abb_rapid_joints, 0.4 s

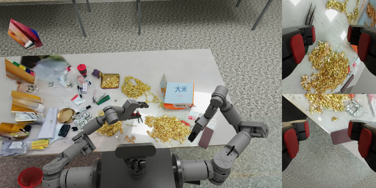R joints -20 37 57 -112 93 133 13, 300 -444 149, -1 -2 -100, 65 -76 1, 106. L joints -128 -99 148 -88 -23 76 -103, 564 -57 56, 36 -52 -77, 42 -65 63, 99. Camera -147 -10 1380, 56 -3 -83, -6 -100 0
T_ROB_R: MoveAbsJ [-20.4,37.0,57.4,-111.9,93.5,133.2,12.8], vmax, fine, tool0;
T_ROB_R: g_MoveTo 106.0;
T_ROB_L: MoveAbsJ [-128.3,-98.8,148.0,-88.0,-22.7,75.6,-102.8], vmax, fine, tool0;
T_ROB_L: g_MoveTo 98.7;

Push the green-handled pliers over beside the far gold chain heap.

T_ROB_L: MoveAbsJ [-131.3,-96.5,144.3,-84.0,-31.3,73.4,-93.0], vmax, fine, tool0;
T_ROB_L: g_MoveTo 106.0;
